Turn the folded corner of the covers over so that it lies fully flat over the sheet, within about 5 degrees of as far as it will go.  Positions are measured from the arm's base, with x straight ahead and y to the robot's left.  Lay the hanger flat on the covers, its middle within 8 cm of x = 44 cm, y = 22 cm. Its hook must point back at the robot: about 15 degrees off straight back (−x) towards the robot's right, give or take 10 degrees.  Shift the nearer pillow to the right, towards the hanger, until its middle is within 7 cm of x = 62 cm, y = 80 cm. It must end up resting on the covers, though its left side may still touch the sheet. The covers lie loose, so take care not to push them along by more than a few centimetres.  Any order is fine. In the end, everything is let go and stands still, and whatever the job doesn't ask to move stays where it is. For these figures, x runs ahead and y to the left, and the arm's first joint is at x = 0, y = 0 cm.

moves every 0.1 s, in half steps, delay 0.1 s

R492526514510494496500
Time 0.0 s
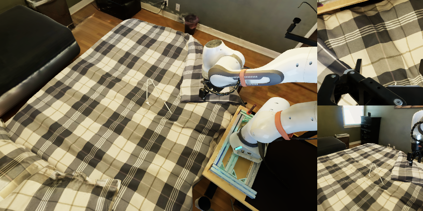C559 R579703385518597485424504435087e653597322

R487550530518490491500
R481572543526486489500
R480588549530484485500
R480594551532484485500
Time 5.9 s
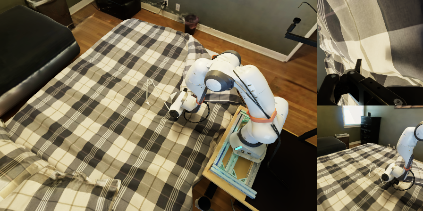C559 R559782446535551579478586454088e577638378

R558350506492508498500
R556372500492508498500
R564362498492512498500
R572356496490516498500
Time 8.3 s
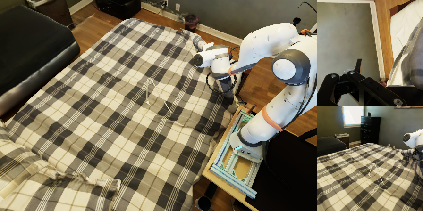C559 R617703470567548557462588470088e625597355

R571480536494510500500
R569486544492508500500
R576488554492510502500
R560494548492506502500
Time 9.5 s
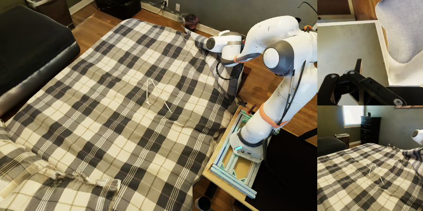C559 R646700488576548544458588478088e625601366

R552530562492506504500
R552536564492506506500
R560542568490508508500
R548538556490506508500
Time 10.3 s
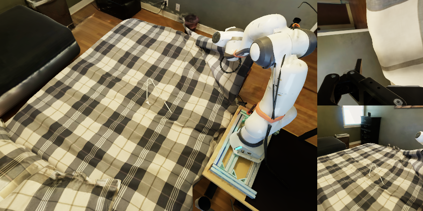C559 R662708502579549536455587481088e622609381

R544554557492506510500
R542562559492506510500
R548568564492508510500
R538558555492506510500
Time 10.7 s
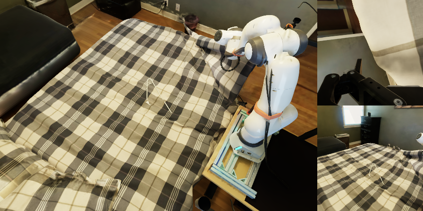C559 R669715509580551532453586482088e622615389

R536566557492504512500
R534574557492502514500
R536582559493502516500
R528568549492502514500
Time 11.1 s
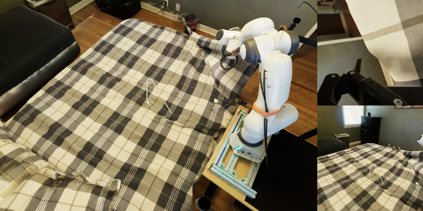C559 R675723515580553528450585483088e623623397

R526574547493502516500
R520582547493502516500
R522592551493502518500
R515578544495502516500
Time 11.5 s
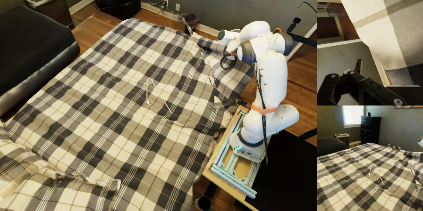C559 R680732520579557525446582483088e625631404

R515584544495502518500
R513588544495502518500
R513596546493500520500
R511580540495500518500
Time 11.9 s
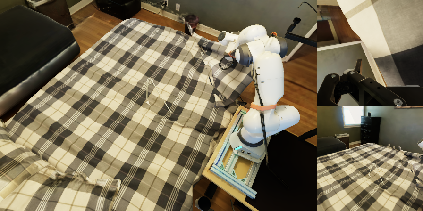C559 R683743524577560521442580483088e627640409

R509586538495500518500
R505590538495500518500
R503592536495500518500
R503592536497500518500
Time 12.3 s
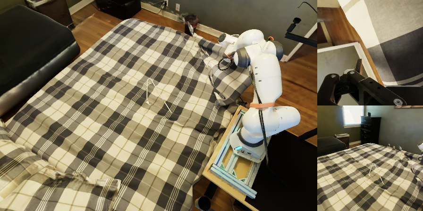C559 R685754527574564519438577483088e630650413

R503586532497500518500
R501570528497498516500
R501558526496498514500
R501548522498498512500
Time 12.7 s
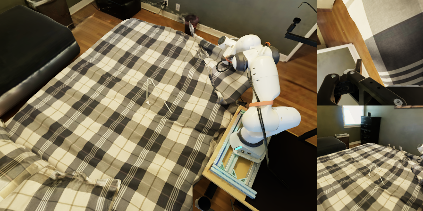C559 R686765529572567517435574483088e633660416

R501542518498498510500
R498532514498498510500
R498530512498498510500
R500526512498498510500
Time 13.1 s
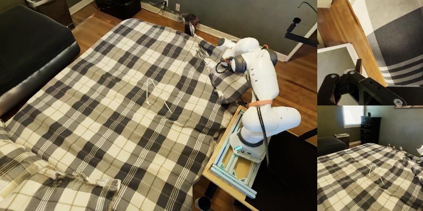C559 R686770531572567518435574483088e634665417

R500528510498498510500
R502528508498498510500
R502530508496498510500
R502526508498498510500
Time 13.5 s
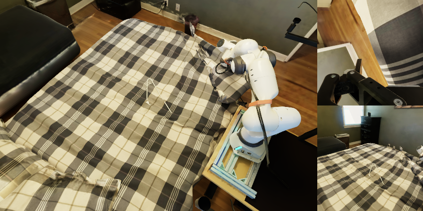C559 R686772531572567518435574483088e634668417

R500520508498498510500
R500520504496498510500
R500520502496498510500
R500520502496498510500
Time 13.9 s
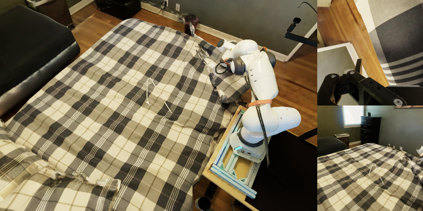C559 R686772532572567518435574483088e634669418

R500520502496500512500
R500520502496498510500
R498518502498498508500
R498518500
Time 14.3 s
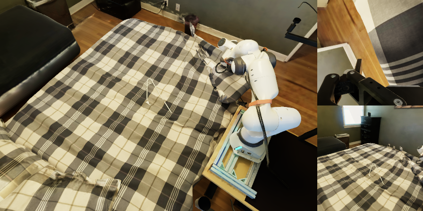C559 R687773532570569517433572482087e635669418

R496516498
R496516498
R496516498
R496516498
R496516498
R496516498
R496516496
R496516496
R466484487
R435450476
R405420463
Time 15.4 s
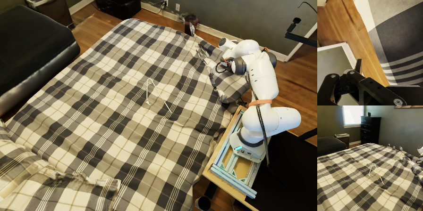C559 R686773533569570518432571482087e635668417

R386390450
R412396449
R424406434498508500500
R435422424498508500500
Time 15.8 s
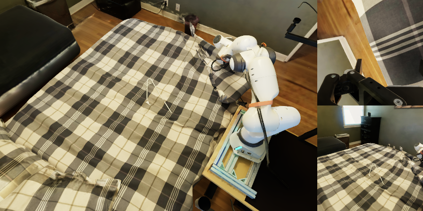C559 R671765533567571521432570479087e629660416

R431432420498508502500
R448444428498508500500
R442450426498508502494
R435456424496506504494
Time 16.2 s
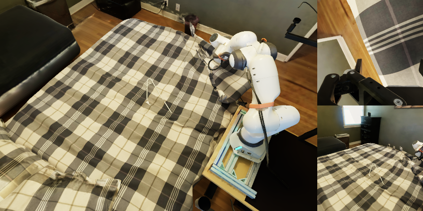C559 R661760528566572521431569479087e624651413

R425458418496506508500
R442460430498506506500
R440462428498506506500
R435468424498504506500
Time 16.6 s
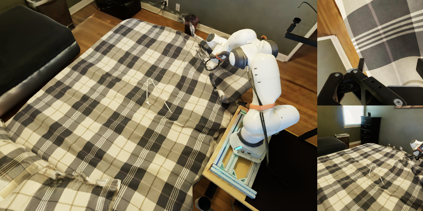C559 R651759523562576520428566477081e621645411

R425474420498504508500
R442472430498504506500
R440472430498504506493
R436472430500502506493
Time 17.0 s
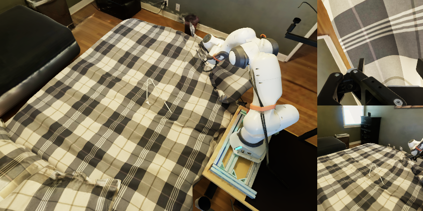C559 R640760517559578519426562474081e619641408

R428474426500502508495
R444472436500502506500
R440474434500502508500
R438474434500502508500
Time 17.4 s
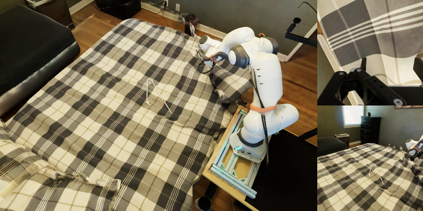C559 R630761511556581519424559472074e616638406

R428476428500502510500
R444474438500504506500
R442474436500502506492
R438476434500502508492
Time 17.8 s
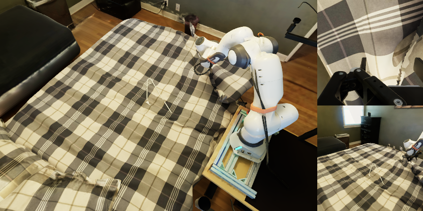C559 R620762506552584518422555470074e614635404

R430478430500502510494
R448474440502502506500
R446474438502502506500
R440474436502502508500
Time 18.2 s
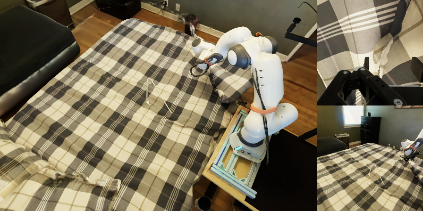C559 R609763501548586518420551468066e612633402

R430478430500502510500
R448476440500502506500
R448474440500502506493
R444476438502502506493
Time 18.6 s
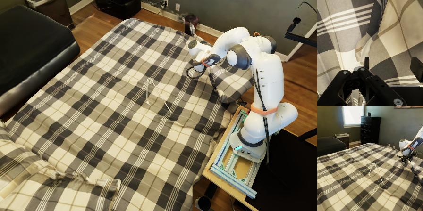C559 R599764495544588517419547466066e610632400

R434478432500502508495
R450476442502502506500
R448476440502502506500
R444476440502502506500
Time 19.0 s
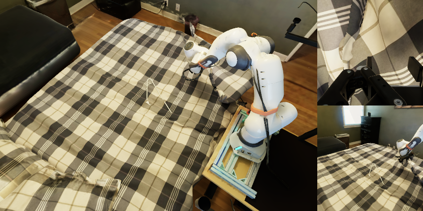C559 R588765490540590517417543464059e608631398

R436478434500502508500
R452476442500502506500
R450476442500502506492
R446476440500502506492
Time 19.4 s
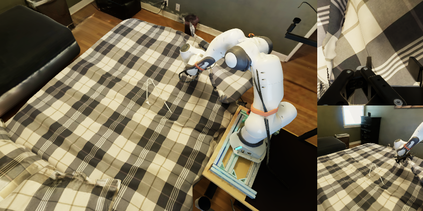C559 R578766484535592516416539462059e605631397

R436478436500502508494
R454478443502502506500
R452478444502502506500
R448480442502502506500
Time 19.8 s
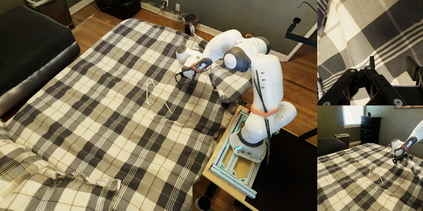C559 R567767479531594516415534460052e603630396

R438480436500502506500
R456478445
R452480446502502504493
R448484446502502506493
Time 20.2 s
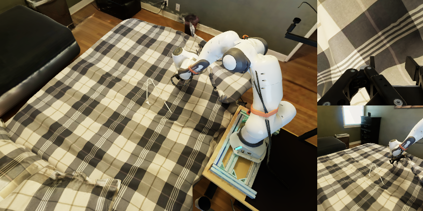C559 R557767473526595515414530458051e601630394

R438486442500502508495
R454486449
R452490450500502504500
R446492450500502506500
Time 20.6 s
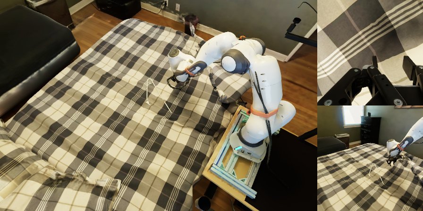C559 R547767467522597514414526457045e598630393

R434494446500502508500
R449494456
R445496456502502504492
R439498458502502506492
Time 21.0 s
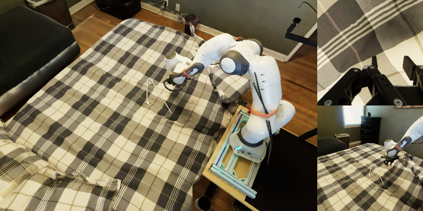C559 R538768461517598513413521455044e596631392

R426500454500500506494
R445498464
R441498462500502504500
R437498462500502506500
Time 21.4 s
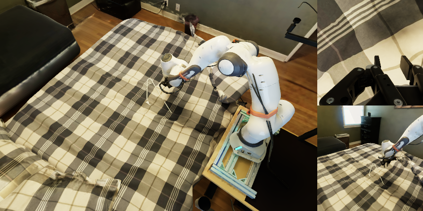C559 R528769456513598512413517453037e593632391

R431500458500502508500
R445498464
R451498468502502504493
R457498471502502502493
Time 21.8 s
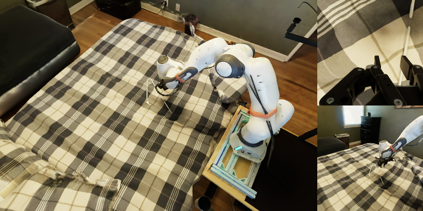C559 R518770451509599511413513452036e591634390

R461496475502504502495
R465496477
R473494479502504502500
R477494481
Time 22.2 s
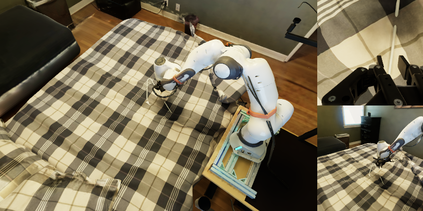C559 R512771448506599510413511451030e588636390

R483494483
R485494484
R483494485502504500500
R483492483
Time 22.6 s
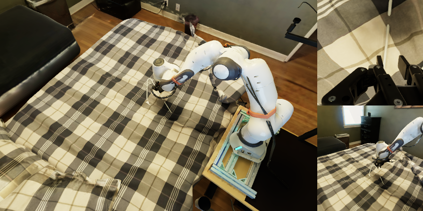C559 R509771446505599510414509451030e587637390

R489492484
R494492488
R500492490
R502490490
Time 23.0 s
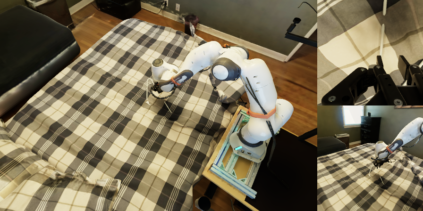C559 R507771445504599510414508450030e587638389

R502490490
R502490490
R504490492
R506490496
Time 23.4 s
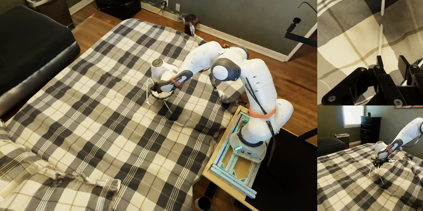C559 R506771444504599510413508452030e586638389

R510490500
R512490502
R512490502
R512492500
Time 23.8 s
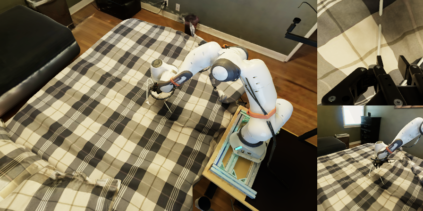C559 R506771444504599511412509452030e586638388

R512496496
R510498494
R506500494
R504500496
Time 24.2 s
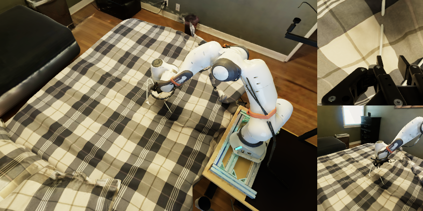C559 R507770444505599511413510453030e586637388

hold
hold
hold
hold
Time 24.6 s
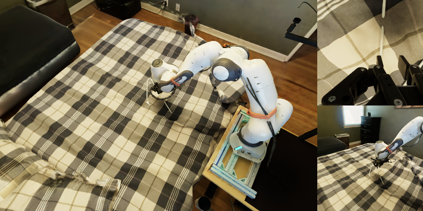C559 R507770444506599511413510452030e586637388

R498530510
R499558516
R497564518
R489584522500498502500
R477588529502496506500
R471588531502496506500
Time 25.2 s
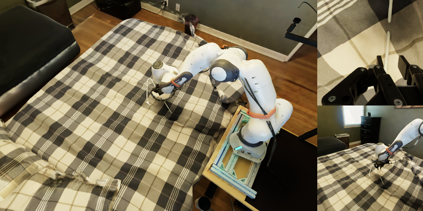C559 R510776444508599510413512453030e585640389

R471570529502496506500
R471564527502496506500
R471556525504496508500
R473552523504494508500
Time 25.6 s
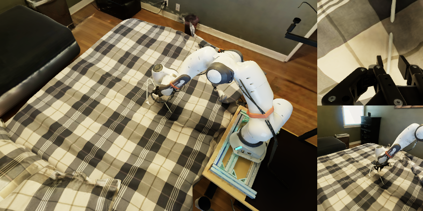C559 R510784446508599509412512453030e583646391

R475550521502494506500
R477546519502496506500
R477540519502496506500
R477538519502496506500
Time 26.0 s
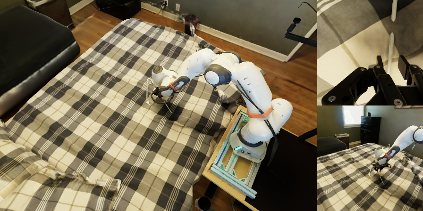C559 R510788447508599510412512453030e582649392

R477536517502496506500
R477536517502494506500
R479536517502494506500
R479534517502494506500
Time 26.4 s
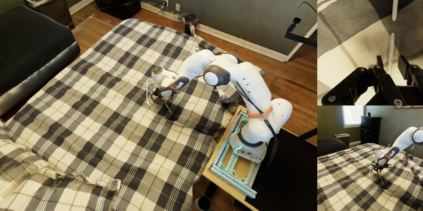C559 R510790447508599510412512453030e582651392

R479532517502494506500
R479528517504494506469
R479526517504494506469
R478524515502494506472
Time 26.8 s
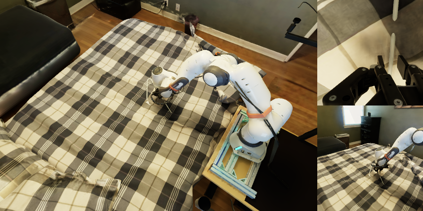C559 R510792447508599510412512453022e581652392

R480524513502496506483
R484522513502496506493
R490524508
R494524506
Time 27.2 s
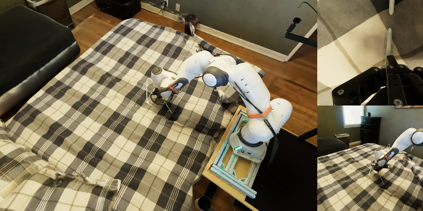C559 R508792448506599511413511452000e581653392

R498522504
R498522504
R498522504
R500522502
R500522502
R500522502
R500522502
R500522502
R500522502
R500522502
R500522502
R500522502
R500522502
R500522502
R500522502
R500522502
R500522502
R500522502
R500510502
R498498500
R498492498
R500486498
R500486498498498500522
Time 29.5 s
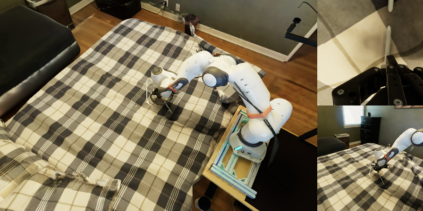C559 R507792449505599512413510452000e581654392

R502486496498498500522
R502486496498498500519
R504488494498498500509
R504488494
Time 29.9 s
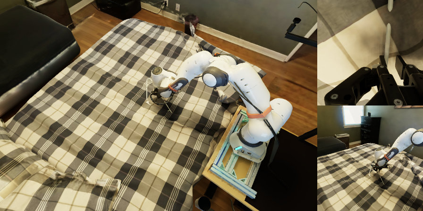C559 R507791449505599512413510452022e581654392

R504488494
R504488494
R504488494
R504490494
